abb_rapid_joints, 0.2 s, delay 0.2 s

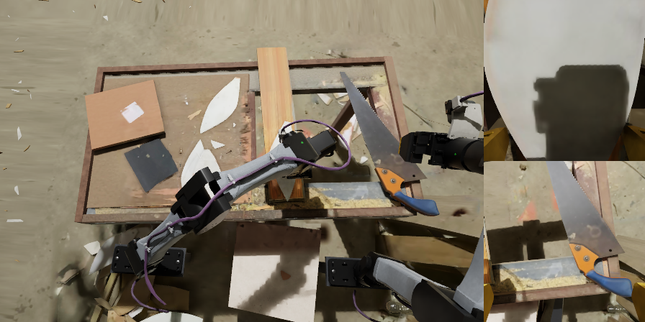R joints -13 78 98 -84 -6 -10, 276 -356 305, 46 0 -89, -2 -100 -1, 93. L joints -56 137 120 -70 -7 -60, 282 -78 47, 14 1 -99, 8 -100 0, 78. Camera 32 38 898, 30 2 -95, 6 -100 0
T_ROB_R: MoveAbsJ [-13.2,77.6,98.3,-83.7,-6.2,-10.1], vmax, fine, tool0;
T_ROB_R: g_MoveTo 93.0;
T_ROB_L: MoveAbsJ [-56.2,136.9,120.3,-69.7,-6.8,-60.4], vmax, fine, tool0;
T_ROB_L: g_MoveTo 78.3;

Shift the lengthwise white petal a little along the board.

T_ROB_L: MoveAbsJ [-55.7,138.1,120.7,-69.5,-5.6,-68.1], vmax, fine, tool0;
T_ROB_L: g_MoveTo 73.1;
